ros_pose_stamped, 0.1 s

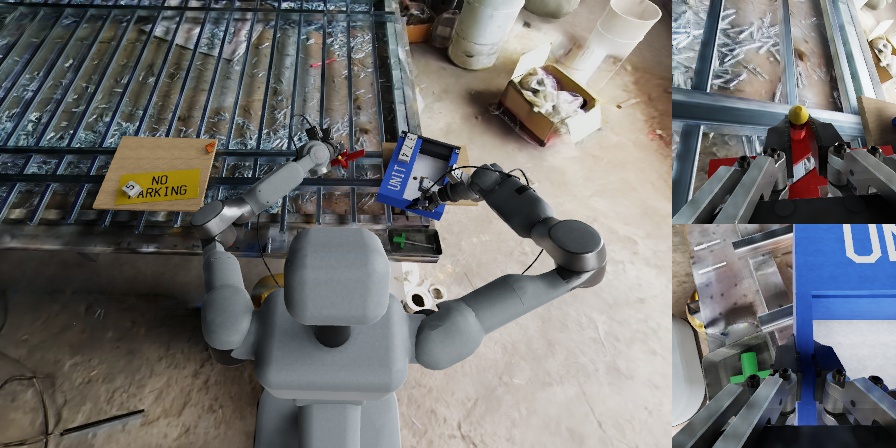R 520 -259 143, 20 58 -79, 94 -33 0, 10. L 761 -23 161, 69 -31 -66, 3 -89 46, 13. Camera -197 8 1206, 51 -1 -86, 2 -100 3
right_pose: {position: {x: 0.5200, y: -0.2585, z: 0.1427}, orientation: {x: -0.773, y: -0.545, z: -0.265, w: 0.189}}
right_gripper: {position: 0.0099}
left_pose: {position: {x: 0.7613, y: -0.0234, z: 0.1614}, orientation: {x: 0.904, y: 0.102, z: 0.357, w: 0.212}}
left_gripper: {position: 0.0128}

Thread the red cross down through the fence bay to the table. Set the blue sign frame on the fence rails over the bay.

right_pose: {position: {x: 0.5198, y: -0.2587, z: 0.1428}, orientation: {x: -0.773, y: -0.545, z: -0.265, w: 0.189}}
right_gripper: {position: 0.0000}
left_pose: {position: {x: 0.7634, y: -0.0298, z: 0.1596}, orientation: {x: 0.904, y: 0.100, z: 0.355, w: 0.217}}
left_gripper: {position: 0.0000}
